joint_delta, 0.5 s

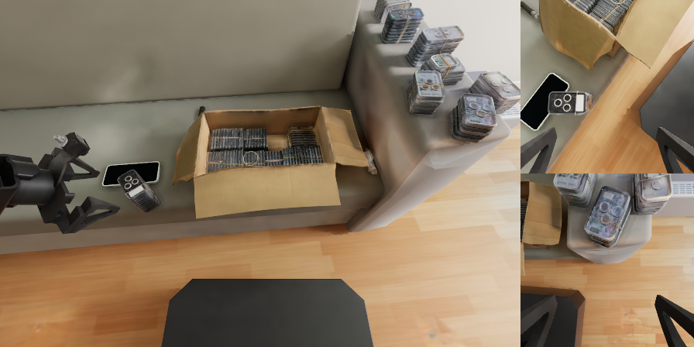R joints 14 65 -25 -116 -68 -10 79, 451 -454 371, 49 4 -87, 8 -100 0, 99. L joints -12 -51 9 108 57 -41 -66, 417 332 235, 34 -40 -85, -76 -65 -1, 99. Torso joints 177. Base. Camera 216 24 644, 51 0 -86, 0 -100 0

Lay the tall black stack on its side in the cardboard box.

B523509497
